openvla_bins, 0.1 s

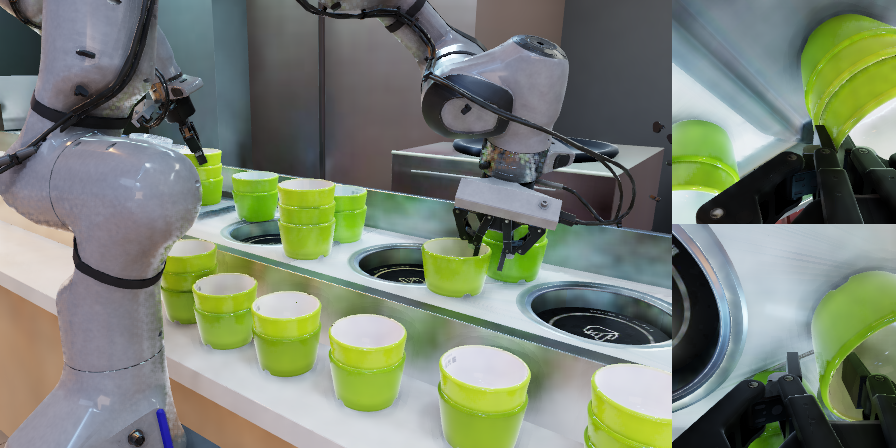R 243 56 891, -2 80 60, -92 -25 30, 37. L -342 -166 1419, 30 83 47, -25 -41 88, 9. Camera 345, 0 -96 -27

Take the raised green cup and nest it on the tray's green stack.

128 128 128 128 128 128 0 127 124 126 128 128 128 115
